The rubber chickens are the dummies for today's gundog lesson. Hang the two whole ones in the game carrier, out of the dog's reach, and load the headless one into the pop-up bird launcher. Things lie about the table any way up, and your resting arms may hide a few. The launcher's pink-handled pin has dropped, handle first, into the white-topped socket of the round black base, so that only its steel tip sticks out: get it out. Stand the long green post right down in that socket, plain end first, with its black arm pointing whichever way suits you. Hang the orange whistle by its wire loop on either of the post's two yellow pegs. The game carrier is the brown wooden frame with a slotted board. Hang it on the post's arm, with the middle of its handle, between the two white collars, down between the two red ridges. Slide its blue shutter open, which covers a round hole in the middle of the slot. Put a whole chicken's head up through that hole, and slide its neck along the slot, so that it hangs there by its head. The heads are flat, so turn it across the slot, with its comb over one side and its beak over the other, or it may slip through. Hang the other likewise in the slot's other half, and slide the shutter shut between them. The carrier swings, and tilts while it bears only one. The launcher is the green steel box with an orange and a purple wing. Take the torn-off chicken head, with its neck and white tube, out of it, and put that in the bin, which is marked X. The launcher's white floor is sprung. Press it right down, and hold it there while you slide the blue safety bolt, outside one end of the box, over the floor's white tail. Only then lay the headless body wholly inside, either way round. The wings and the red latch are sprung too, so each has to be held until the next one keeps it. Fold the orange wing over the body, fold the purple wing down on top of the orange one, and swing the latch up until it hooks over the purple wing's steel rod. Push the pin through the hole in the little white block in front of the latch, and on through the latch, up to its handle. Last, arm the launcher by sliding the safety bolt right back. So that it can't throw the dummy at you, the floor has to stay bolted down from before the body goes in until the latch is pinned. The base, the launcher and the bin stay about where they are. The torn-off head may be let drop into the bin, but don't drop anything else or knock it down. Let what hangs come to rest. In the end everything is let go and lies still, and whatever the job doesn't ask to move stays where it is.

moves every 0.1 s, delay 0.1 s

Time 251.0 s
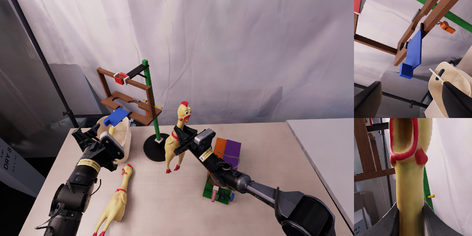C545 R498629367436476573571518568018 L439614346496523597545587481069

L498537500495496488500
L499526500497497491500
L502523507499497491500
L503524513499497489500
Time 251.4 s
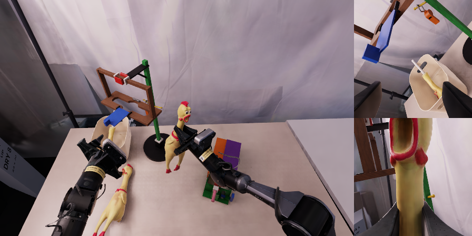C545 R498629367436476573571518568018 L438628346494532595556579477069

L505529519498498487500
L505523516499499490500
L507523519499499489500
L509525523499499487500
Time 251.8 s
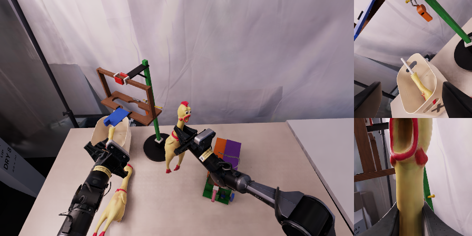C545 R498629367436476573571518568018 L440638351497535593565572475069

L511527527499499485500
L509520521500500488500
L510520521500500488500
L513521524500501487500
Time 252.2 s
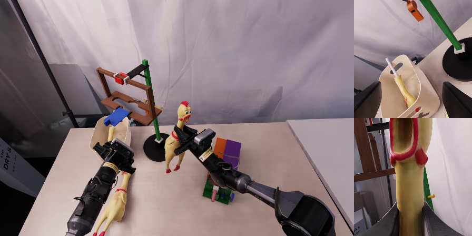C545 R498629367436476573571518568018 L443647359501538593573563474069

L516525528499501484500
L512519521500500487500
L512518521500500487500
L514520523500501486500
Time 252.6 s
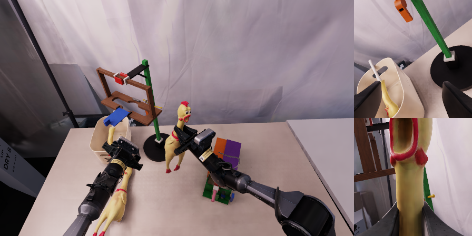C545 R498629367436476573571518568018 L447655366507539592580553471069

L517525526499501484500
L513518520499501486500
L514518520500502488500
L516520522500502487500
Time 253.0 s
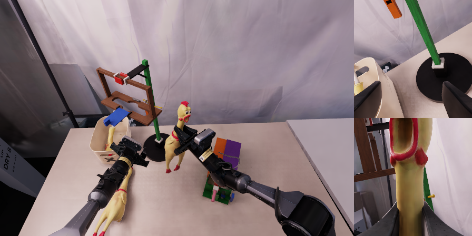C545 R498629367436476573571518568018 L453665373514541590587539469069

L518523526500502486500
L513514522501501488500
L513513523501501488500
L514515525501502487500
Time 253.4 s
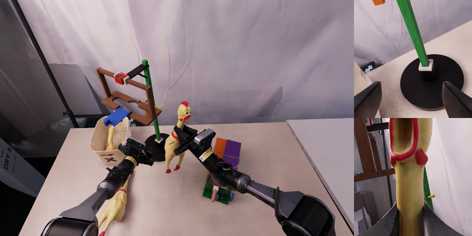C545 R498629367436476573571518568018 L457675380521541589590528465069

L516520527501502487500
L512514521501502490500
L510515522501502491500
L511517525501503490500
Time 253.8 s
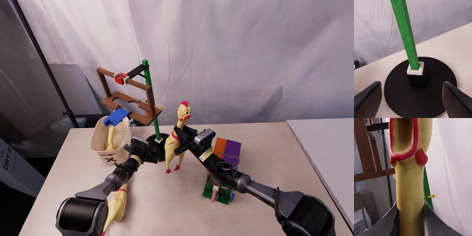C545 R498629367436476573571518568018 L461683386527541587591518463069

L511521527501503490500
L508516522501502492500
L506513519502502493500
L503509518502502494500
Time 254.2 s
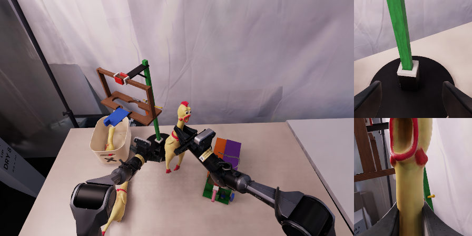C545 R498629367436476573571518568018 L465694393534540585591508460069

L502508517502502495500
L502506514502502496500
L501503512503501496500
L501501511503501496500
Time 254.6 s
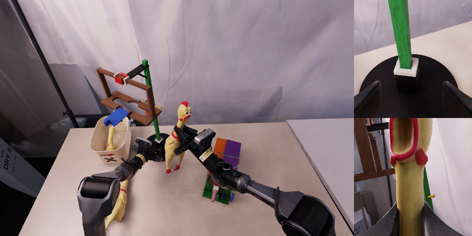C545 R498629367436476573571518568018 L466699397537540584591505458069

L500499510502501497500
L500498510502501497500
L500498510502500497500
L500499509502500497500
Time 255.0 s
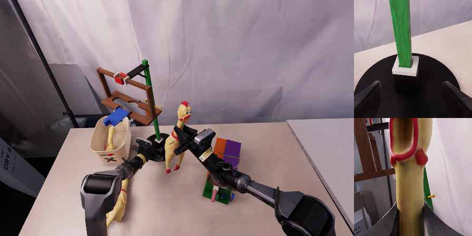C545 R498629367436476573571518568018 L466702398539539583590503457069

L499497508503500497500
L499494507503500498500
L499492506503500498500
L499491505503500499500
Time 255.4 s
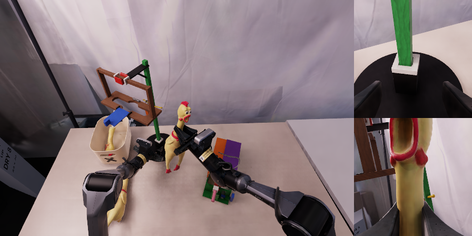C545 R498629367436476573571518568018 L466703399539539583590502457069

L499492505
L499492504
L499493504
L499496502
